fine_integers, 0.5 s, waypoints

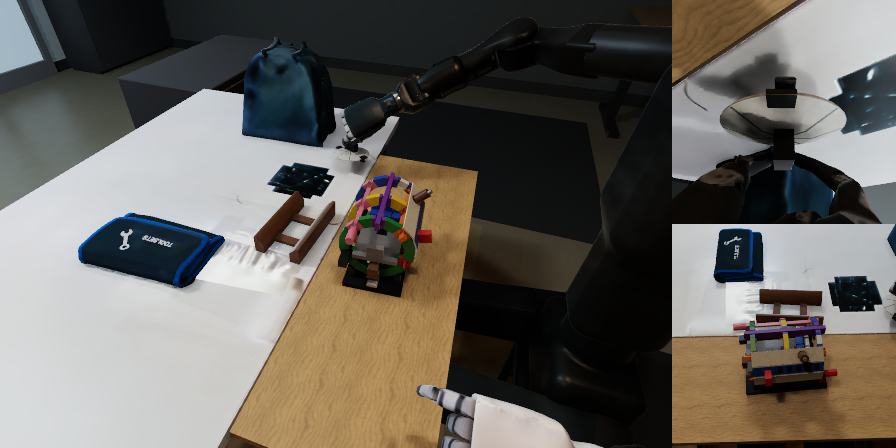R 621 -283 71, 57 -26 -78, 49 87 7, 13, tips 9 94 175, 10 129 186, -6 89 119, -24 94 123, -44 99 121. L 297 366 147, 79 -36 -49, 60 39 69, 20, tips -13 104 175, -12 148 178, 3 103 116, 23 104 115, 41 111 118. Camera 312 608 570, 28 -72 -63, -93 -36 0
62120,-28295,7072,6606,23766,-1350,1289,919,9431,17528,961,12915,18581,-582,8914,11872,-2410,9407,12343,-4385,9858,12142,29730,36594,14681,13075,16431,3055,1990,-1329,10411,17500,-1219,14809,17845,340,10344,11619,2256,10382,11527,4063,11145,11777

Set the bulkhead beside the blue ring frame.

55152,-22428,9471,11480,25780,3827,0,920,9431,17528,961,12913,18581,-581,8916,11867,-2408,9410,12327,-4384,9858,12139,29734,36606,14684,13072,16433,3063,2383,-1329,10422,17498,-1219,14791,17840,340,10345,11617,2256,10382,11526,4063,11145,11775
